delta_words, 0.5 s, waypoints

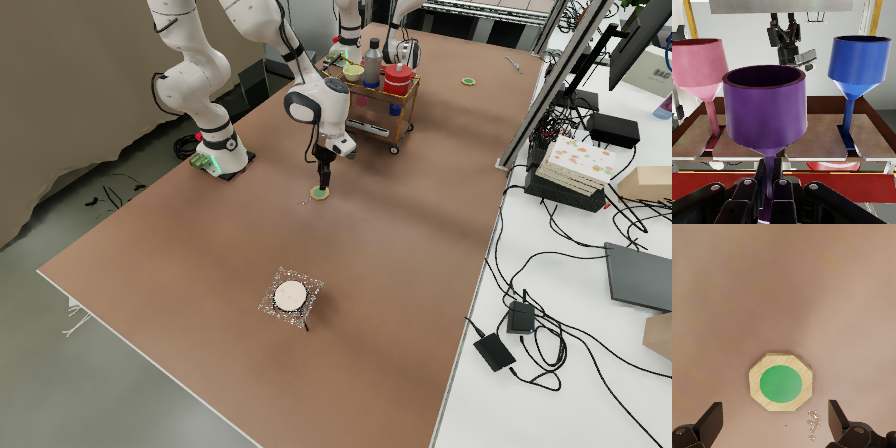R -62 717 730, -17 99 -2, 10 0 -99, 88. L 211 595 1221, -46 -32 -83, 87 -1 -49, 9. Camera 780, -1 80 60, 100 1 0

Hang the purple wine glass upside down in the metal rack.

R right 1 L left 5 down 14 near 13 ccw 1 close 9
